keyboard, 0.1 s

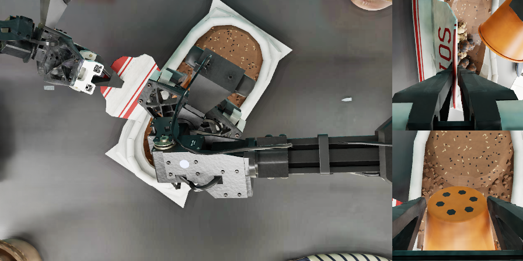R 7 726 71, 20 85 49, 87 7 -49, 57. L -137 739 92, 74 64 -21, 55 -75 -37, 1. Camera 868, 0 100 1, 100 0 0

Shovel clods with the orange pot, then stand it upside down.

R> d3 r2 w5 i3 q2 x41 L> x1
